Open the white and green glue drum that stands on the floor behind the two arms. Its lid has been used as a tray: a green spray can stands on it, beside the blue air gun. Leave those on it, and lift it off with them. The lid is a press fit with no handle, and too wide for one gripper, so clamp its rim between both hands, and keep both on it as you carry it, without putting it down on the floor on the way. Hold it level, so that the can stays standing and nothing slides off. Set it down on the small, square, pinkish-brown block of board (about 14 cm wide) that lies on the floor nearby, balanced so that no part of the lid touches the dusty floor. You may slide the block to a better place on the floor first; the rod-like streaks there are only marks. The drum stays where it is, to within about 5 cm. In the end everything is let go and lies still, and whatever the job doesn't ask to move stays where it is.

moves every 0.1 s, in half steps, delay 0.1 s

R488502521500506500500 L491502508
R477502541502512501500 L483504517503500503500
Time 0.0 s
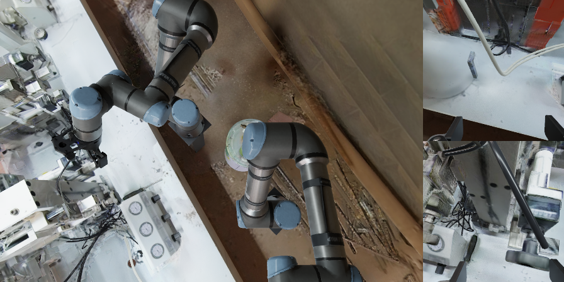C579 R398726276467587465429502570087 L524726148465588467430499572087

R460504575502522501500 L469506532505500504500
R446508605503530503500 L459508544508500506500
R438510648504540501500 L447512560512500507500
R431514681506548502500 L437516575514502508500
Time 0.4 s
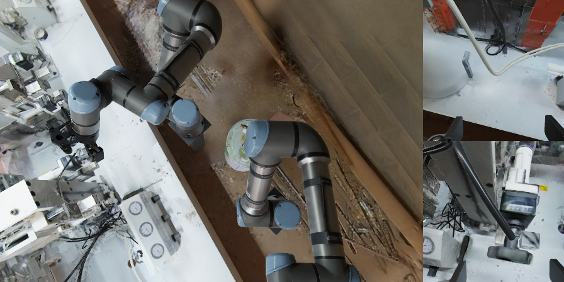C579 R394726284464587468435501576087 L521727151464588468430497572087

R438516707507554501500 L433520587517502508500
R446520723507558501500 L430524593518502507500
R463522734507560498500 L433526600519502505500
R479524740507562498500 L436528602520500504500
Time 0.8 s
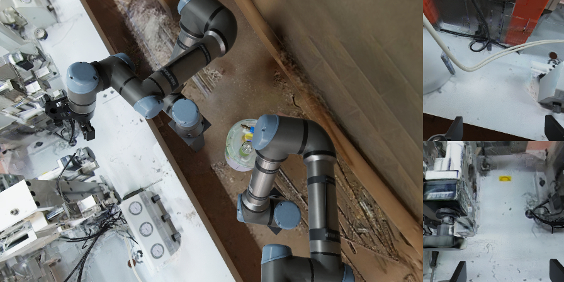C579 R386728307458588478452499588087 L513729160461588474431490572087

R499526741507564495500 L440532606520500504500
R516528741507564495500 L445534610520500501500
R537532738506564492500 L450536614521500499500
R552534735506564492500 L454538614520500498500
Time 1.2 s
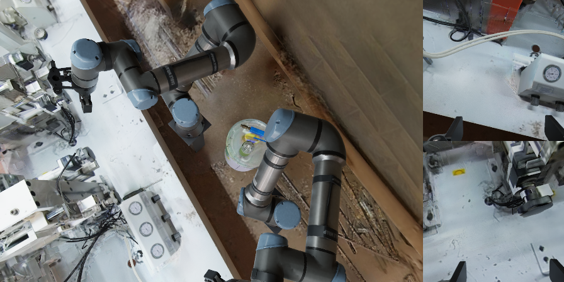C579 R384731335455589492477496597087 L506732173459589482431483571087

R572538730505564491500 L458540615521500496500
R587538724503564490500 L463542616521500494500
R607542715502564488500 L469544619521500494500
R621544707500564487500 L473546620520500491500
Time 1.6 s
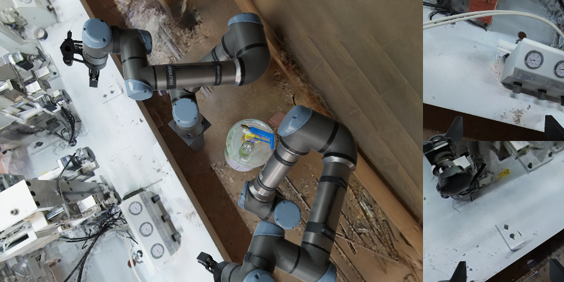C579 R391735363458590506503495600087 L500737186460591490431478569087

R638548696498564486500 L479550619520500491500
R649550684497564485500 L483552620519500489500
R662554672496564486500 L489554619518498487500
R674556660494564485500 L493558620517498485500
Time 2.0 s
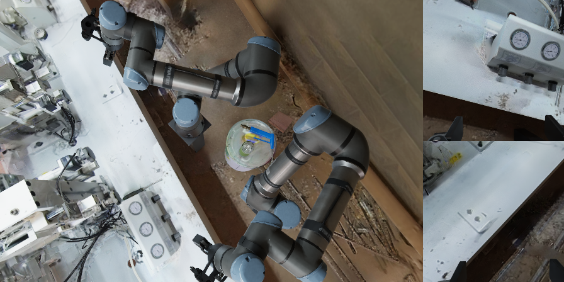C579 R406740388466593516529494595087 L497743201464593497430475567087

R686558645491564485500 L499560620515498484500
R695562631491564485500 L501562619515498484500
R704564613488564486500 L508564617514498483500
R711568601487564487500 L512568615514498483500
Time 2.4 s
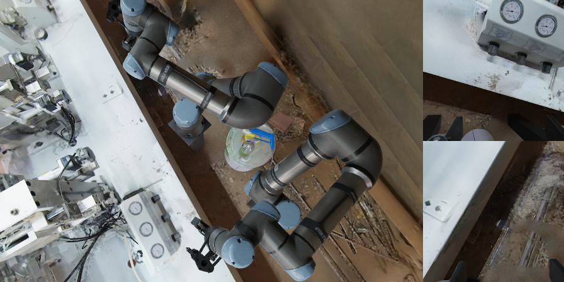C579 R428747406477595522553494584087 L497750215469595503428475565087

R716570582486564489500 L518570615512498482500
R721574570485564490500 L522572613509498482500
R723576551483564492500 L526576611508498481500
R726580538483562492500 L530578609506498479500
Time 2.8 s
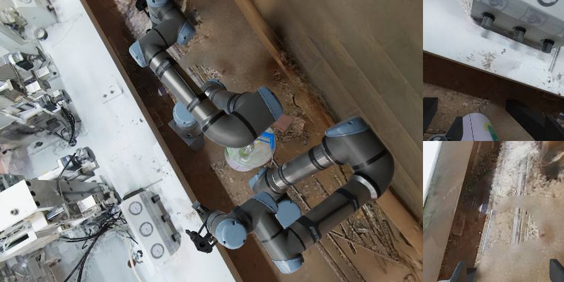C579 R453755417487597521573495568087 L499758229476597508426476563087

R727584521482562493500 L534582604505498481500
R728586507481562495500 L538584603504498480500
R726590490481560495500 L542588598502498481500
R724592477480560496500 L544590595502498481500
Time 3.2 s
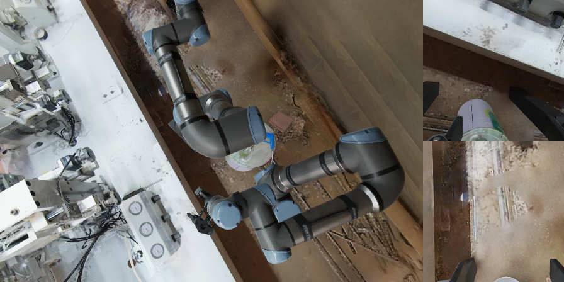C579 R480765421495599516588496547087 L502767242484598511423481561087

R719596461481558498500 L547592592499496482500
R715598450480558499500 L549594589499496482500
R709602435482556501500 L553598584498496483500
R705604424480556502500 L556600581497496485500
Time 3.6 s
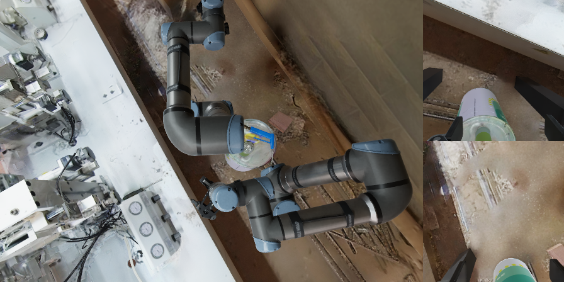C579 R507776418500600509597498524087 L508778253492599511421487560087

R700608412482554503500 L557604576496498486500
R693612404483554505500 L559608573496498486500
R685616392485552506500 L559612570496498486500
R678620384486552504500 L560614566496498489500
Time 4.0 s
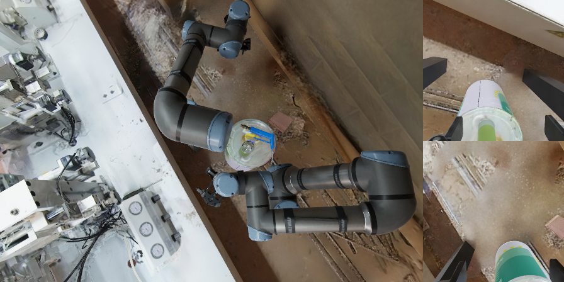C579 R531788409500600501600500501087 L514790262498600510420492559087

R669624377488550506500 L559618560496496489500
R661628370489550504500 L559620558496496492500
R653632364489548504500 L560626553496496492500
R646638361490546502500 L559630550497498495500
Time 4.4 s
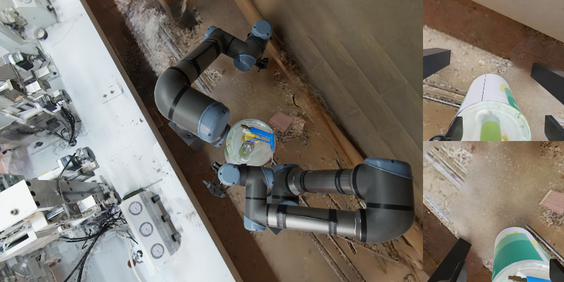C579 R552803395498600496598502480087 L521804270502600508419497558087

R635644357493544502500 L559636545
R628648354494542501500 L557640541498498496500
R618656354496540499500 L555648537
R608662353496538499500 L552654534
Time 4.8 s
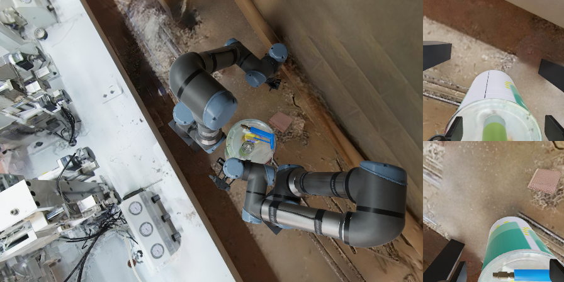C579 R569819378496600494593502462087 L528821276504600507418499558087

R594660365496534499500 L547654528
R580658375497530500500 L542650524
R563642397497524500500 L533636516501498498500
R549628416498518499500 L527622511
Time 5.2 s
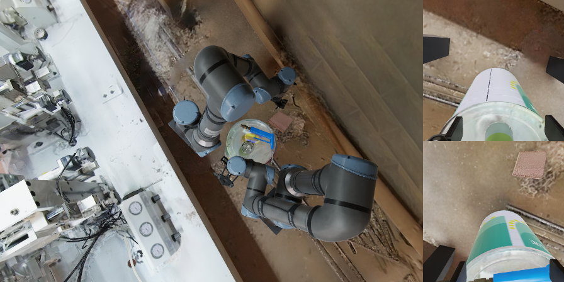C579 R581838362495600493586501449087 L533839279505600507418500557087

R535590444498512499500 L519586508
R520558465498508499500 L512556504
R511532480 L509530502
R506516489 L504516501
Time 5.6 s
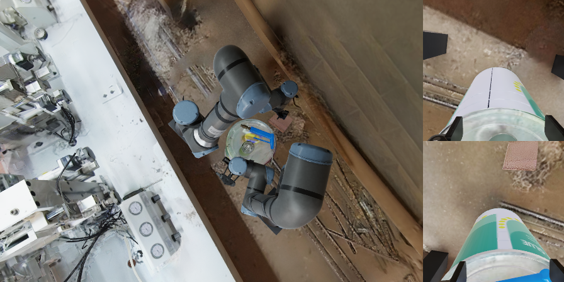C579 R585850354495600493583500444087 L536851280505600507418500557087

R504508495 L503508500
R503504497
hold
hold
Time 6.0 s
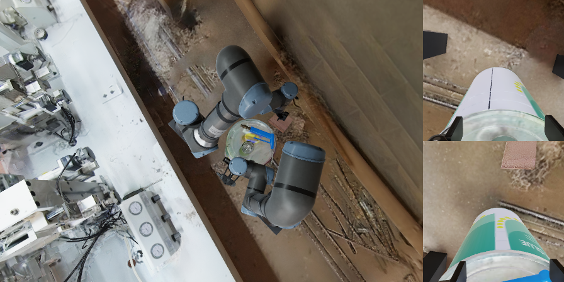C579 R586852354495600492582500443087 L536852280505600507418500557087

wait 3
R499520502504496501500 L502520504497496500500
R496540502506492502500 L503542505494492498500
R486572504506488502500 L513572506494488498500
R476598504505484504500 L521596506496486499500
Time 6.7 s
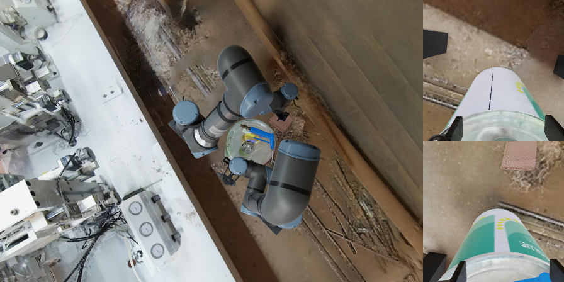C579 R586854354495600493583500444087 L536854281505600507417501556087

R466612501503484503500 L529612508498484499500
R461620497502484501500 L535618510500484500500
R461610491502486501500 L538608513500488500500
R462598487500490500500 L537596517500492500500
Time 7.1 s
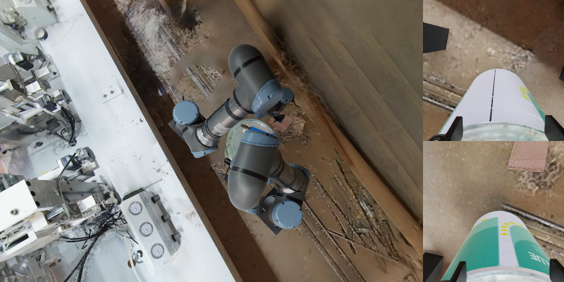C579 R583866354495600495586502449087 L539866282506600506414502550087

R465570482500494500500 L532568521
R469546481 L528546523
R474526479 L524524522
R476512478 L521510522
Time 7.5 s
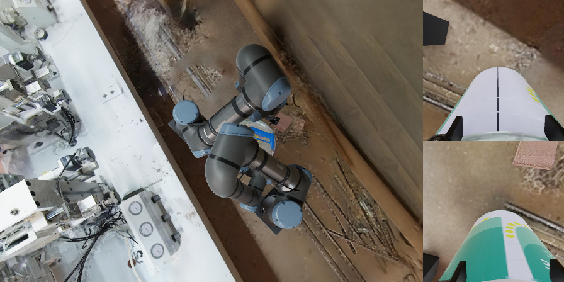C579 R579876352495600495588502452087 L543876284505600506412502548087

R476504478499500502500 L521502519
R476502478497500503500 L519498518501500498500
R480500484 L514498511
R486500489 L511498509
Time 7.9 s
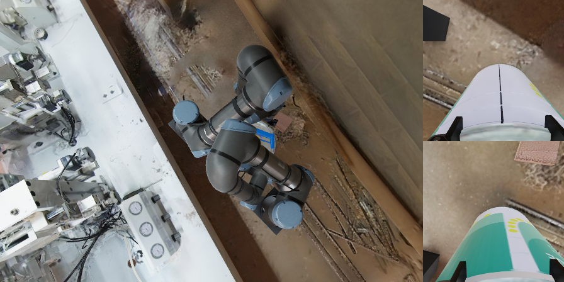C579 R577877350495600494588502452087 L545877286505600506412502548087

R491498492 L509498508
R492500494 L509498508
R492500494 L509498508
R492500494 L509498508
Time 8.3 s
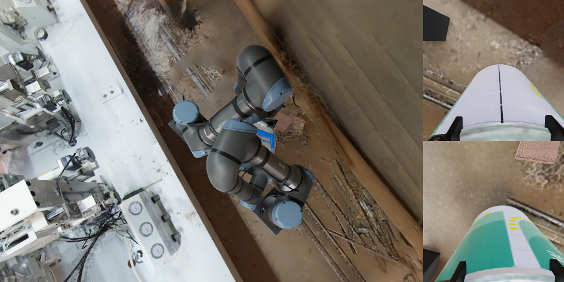C579 R576876349495600494588502452087 L545876286505600505412502548088

R492500494 L509498508
R492500494 L509498508
R492502494 L509500508
R492502494 L509500508
R492502494 L509500508
R492502494 L509500508
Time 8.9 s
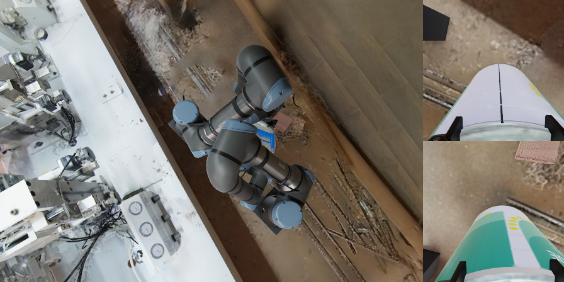C579 R576876349495600494588502452087 L545876286505600506412502548088

R492502494 L509500508
R492502494 L509500508
R492502494 L509500508
R492502494 L509498508
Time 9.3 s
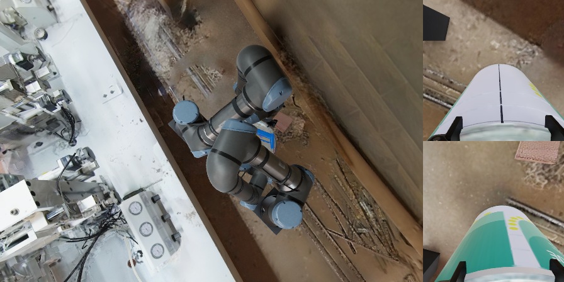C579 R576876349495600494588502452087 L545876286505600506412502548088

R492502494 L509498508
R492502494 L509498508
R492502494 L509498508
R492502494 L509498508
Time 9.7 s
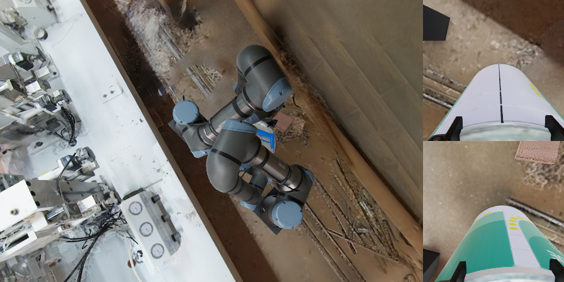C579 R576876349495600494588502452087 L545876286505600506412502548088

R492502494 L509500508
R492502494 L509500508
R492502494 L509500508
R492502494 L509500508
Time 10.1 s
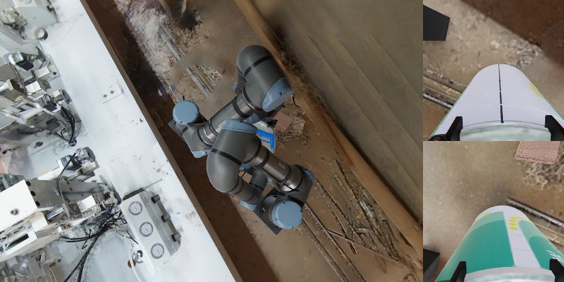C579 R576876349495600494588502452087 L545876286505600506412502548088

R492502494 L509500508
R492502494 L509500508
R492502494 L509500508
R492502494 L509500508
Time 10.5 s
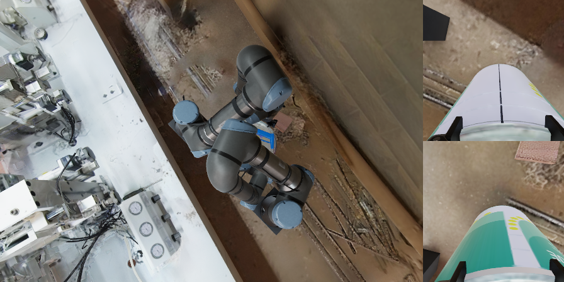C579 R576876349495600494588502452087 L545876286505600506412502548088

R492502494 L509500508
R492502494 L509500508
R492502494 L509498508
R492502494 L509498508
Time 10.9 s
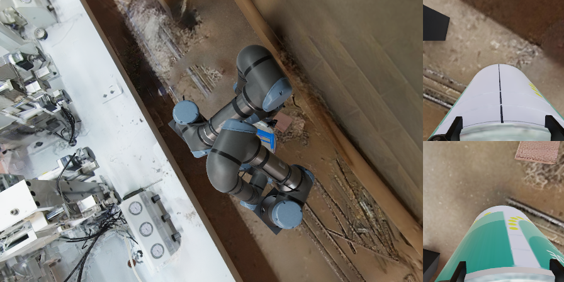C579 R576876349495600494588502452087 L545876286505600506412502548088

R492502494 L509498508
R492502494 L509498508
R492502494 L509498508
R492502494 L509498508
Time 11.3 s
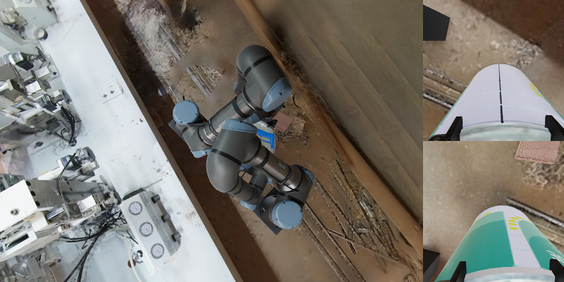C579 R576876349495600494588502452087 L545876286505600506412502548088

R492502494 L509500508
R492502494 L509500508
R492502494 L509500508
R492502494 L509500508
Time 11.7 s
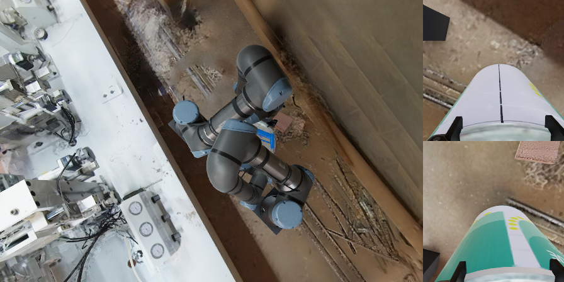C579 R576876349495600494588502452087 L545876286505600506412502548088

R492502494 L509500508
R492502494 L509500508
R492502494 L509500508
R492502494 L509500508
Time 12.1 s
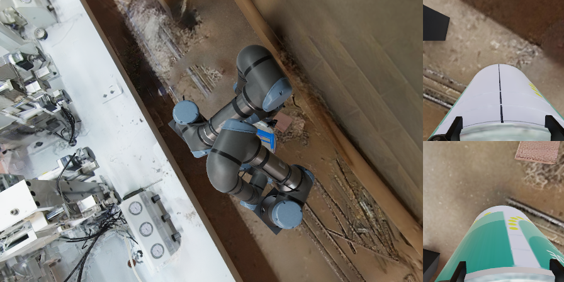C579 R576876349495600494588502452087 L545876286505600506412502548088

R492502494 L509500508
R492502494 L509500508
R492502494 L509498508
R492502494 L509498508
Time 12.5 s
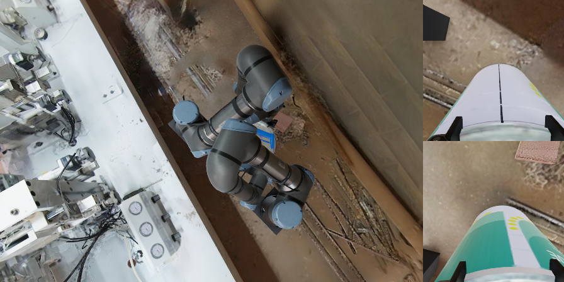C579 R576876349495600494588502452087 L545876286505600506412502548088

R492502494 L509498508
R492502494 L509500508
R492502494 L509498508
R492502494 L509498508
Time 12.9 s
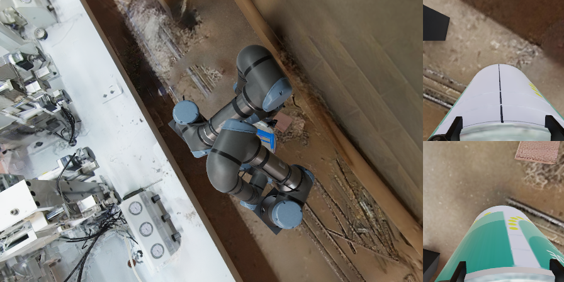C579 R576876349495600494588502452087 L545876286505600506412502548088

R492502494 L509500508
R492502494 L509500508
R492502494 L509500508
R492502494 L509500508
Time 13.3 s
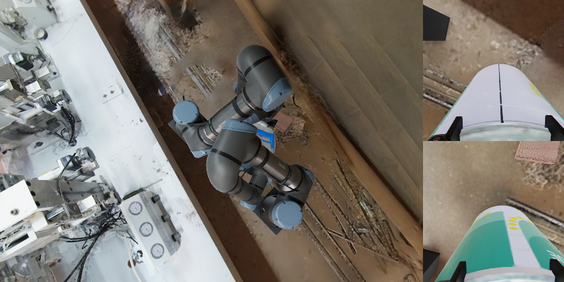C579 R576876349495600494588502452087 L545876286505600506412502548088

R492502494 L509500508
R492502494 L509500508
R492502494 L509498508
R492502494 L509498508
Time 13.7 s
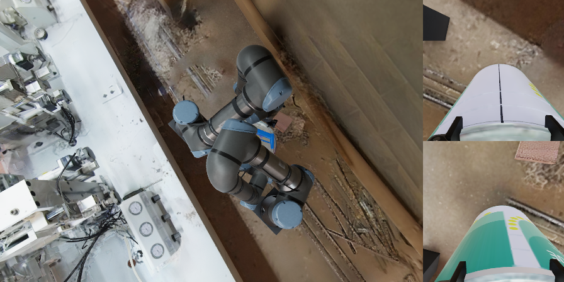C579 R576876349495600494588502452087 L545876286505600506412502548088

R492502494 L509498508
R492502494 L509498508
R492502494 L509498508
R492502494 L509498508
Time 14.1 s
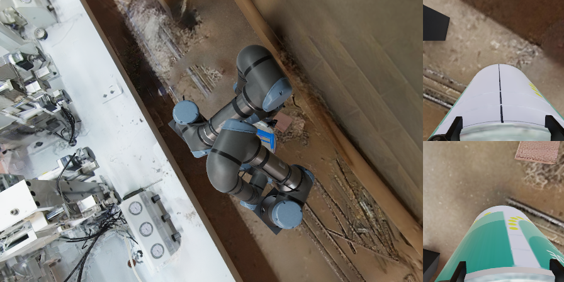C579 R576876349495600494588502452087 L545876286505600506412502548088

R492502494 L509500508
R492502494 L509500508
R492502494 L509500508
R492502494 L509500508
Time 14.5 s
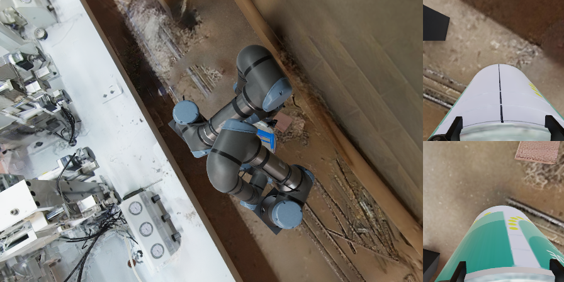C579 R576876349495600494588502452087 L545876286505600506412502548088

R492502494 L509500508
R492502494 L509500508
R492502494 L509500508
R492502494 L509500508
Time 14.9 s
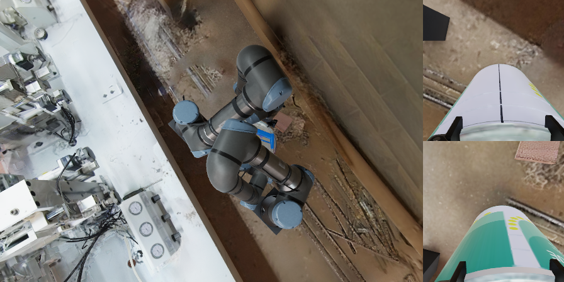C579 R576876349495600494588502452087 L545876286505600506412502548088

R492502494 L509500508
R492502494 L509500508
R492502494 L509498508
R492502494 L509498508
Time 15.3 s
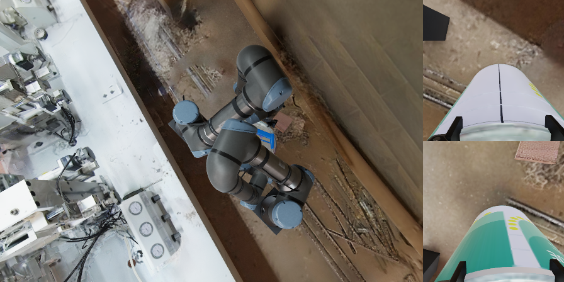C579 R576876349495600494588502452087 L545876286505600506412502548088

R492502494 L509498508
R492502494 L509498508
R492502494 L509498508
R492502494 L509498508
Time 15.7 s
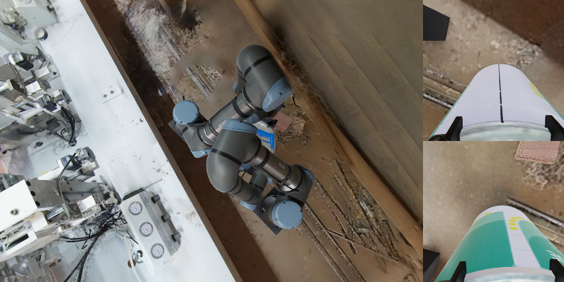C579 R576876349495600494588502452087 L545876286505600506412502548088

R492502494 L509500508
R492502494 L509500508
R492502494 L509500508
R492502494 L509500508
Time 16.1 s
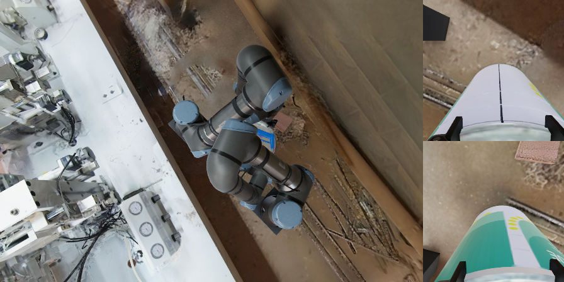C579 R576876349495600494588502452087 L545876286505600506412502548088

R492502494 L509500508
R488504490 L511500506
R481506485496500505500 L511500506
R484504485 L511500506
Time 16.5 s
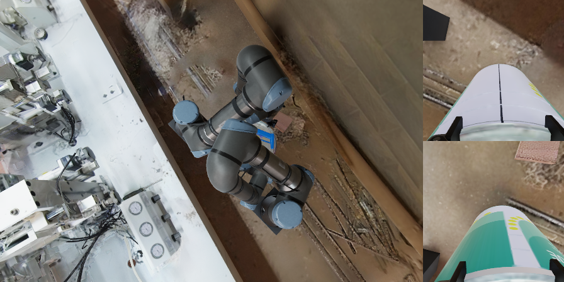C579 R576876349495600494588502452087 L545876286505600506412502548088

R484502485 L509500505
R484500485 L509500505
R486498486 L511500506
R486496486 L511500506
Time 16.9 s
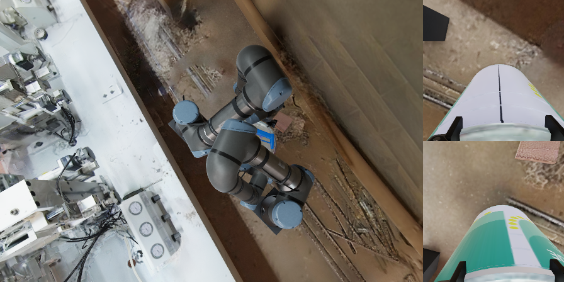C579 R576876349494600494588502452088 L545876286505600506412502548088

R487494487 L512500507
R487494487 L512498507
R487492487 L512498507
R484492487 L511498506
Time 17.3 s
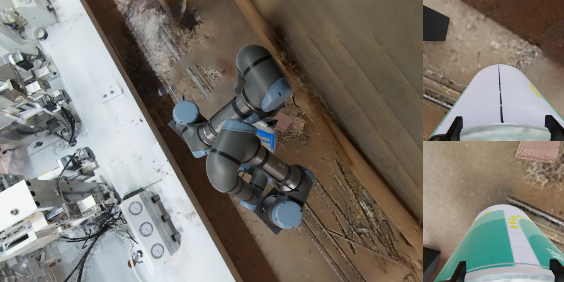C579 R576875349494600494588502452088 L545876286505600506412502547088

R484492487 L511496506
R484492487 L511490506
R484492487 L509484508
R484490487 L509476508
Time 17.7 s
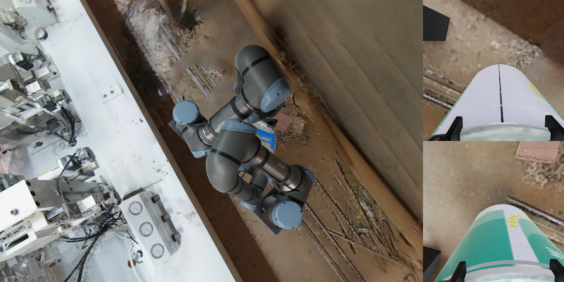C579 R576874349494600494588502452088 L545876286505600506412502548088

R484490487 L511470509
R484482487 L512464507
R485476490 L514458508
R492462501499496504500 L526448513503496497500
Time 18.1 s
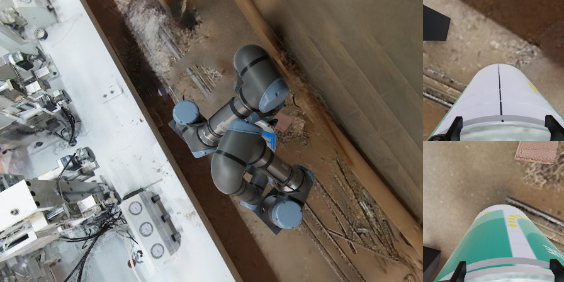C579 R576872349494600494588502452088 L545873286505600506412502548088

R498450512499492504500 L539440519503492497500
R511448532499484504500 L568440534503484497500
R522448549497478503500 L593442547501478498500
R534456569499468502500 L622450562501470498500
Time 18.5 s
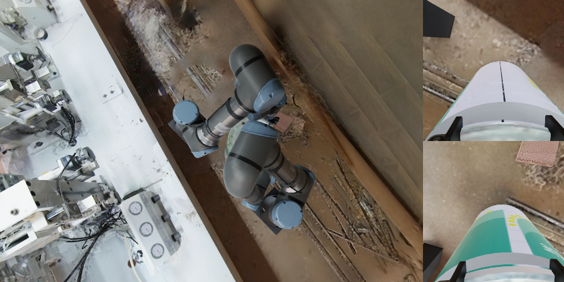C579 R577867351494600494589503455088 L548867287505600506410502544088

R542464582499462502500 L646458574503464500500
R550476591499458502500 L663470585503458500500
R553486597497454503500 L675478592503456500500
R553494597497454503500 L680486599504454498500
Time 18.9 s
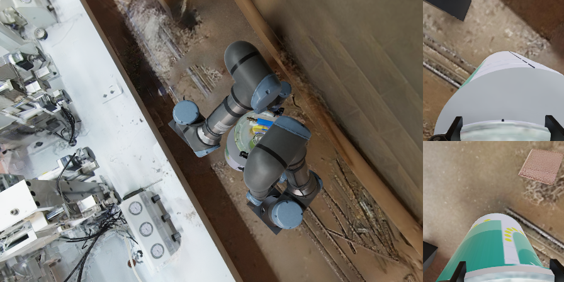C579 R583862361495600493595502468088 L563862294504600507405502531088

R553504597496452502500 L682492603504454498500
R552510591496454502500 L682498606506454499500
R552514588496454502500 L682500608506454499500
R553518584499454502500 L683506611506454499500
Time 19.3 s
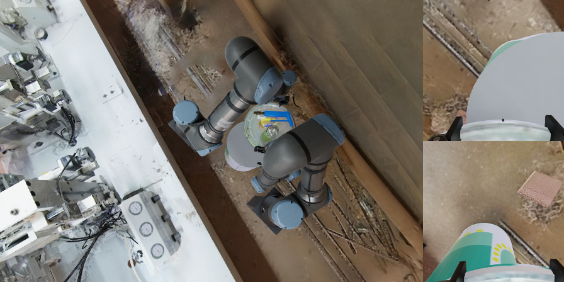C579 R590861374497600492599502487088 L583861305503600508401502512088

R551522580499454502500 L681508613504454498500
R552526575499454502500 L679512616504454498500
R552530573496456502500 L679514619504454498500
R553534568496456502500 L677518622503454500500
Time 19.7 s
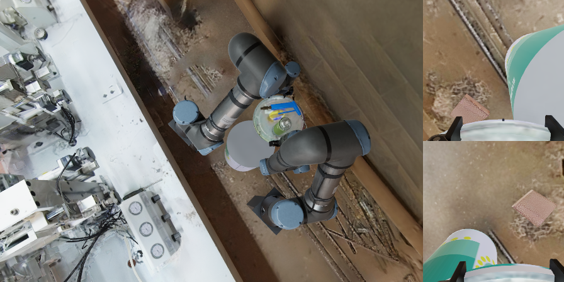C579 R597863385498600492600502507088 L603863316502600509400502493088

R554538567496456502500 L674522625503456500500
R555544562496456502500 L672528628503456500500
R556550561497456500500 L670534630503456500500
R556560555497458500500 L663544629503458500500
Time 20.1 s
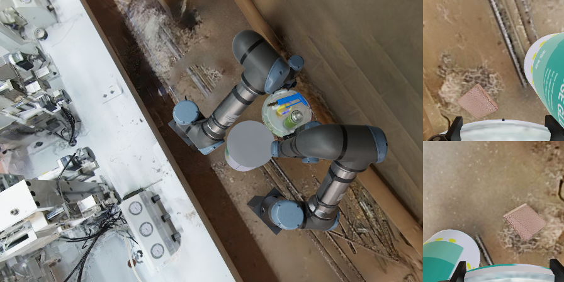C579 R604867395500600492597502525088 L623867327500600509403503474088

R554568551497460500500 L658552630504458498500
R549578542497464500500 L637562620504462501500
R545584534497468500500 L620570612504466501500
R535588523497476500500 L591574594504474501500
